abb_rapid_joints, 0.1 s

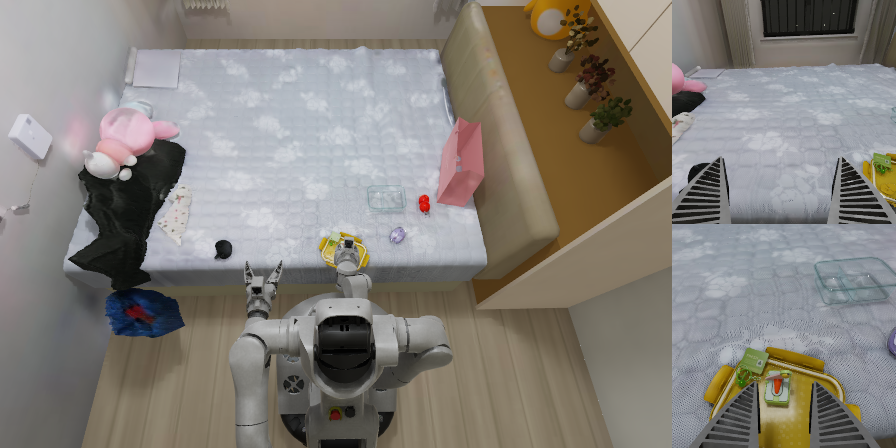R joints -73 23 -28 -132 -7 -72 -32, 453 -45 97, 66 -6 -75, -11 -99 -1, 56. L joints 129 -4 -9 -163 -4 17 -5, 328 282 235, 92 5 -40, 3 -100 -4, 119. Camera -153 39 1501, 46 -2 -89, -2 -100 2
T_ROB_R: MoveAbsJ [-73.2,23.4,-28.3,-132.4,-7.3,-72.3,-32.2], vmax, fine, tool0;
T_ROB_R: g_MoveTo 56.5;
T_ROB_L: MoveAbsJ [128.5,-3.6,-9.5,-162.6,-4.1,17.3,-4.6], vmax, fine, tool0;
T_ROB_L: g_MoveTo 119.0;

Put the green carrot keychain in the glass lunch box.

T_ROB_R: MoveAbsJ [-71.2,24.1,-27.8,-129.4,-4.2,-71.4,-36.4], vmax, fine, tool0;
T_ROB_R: g_MoveTo 57.2;
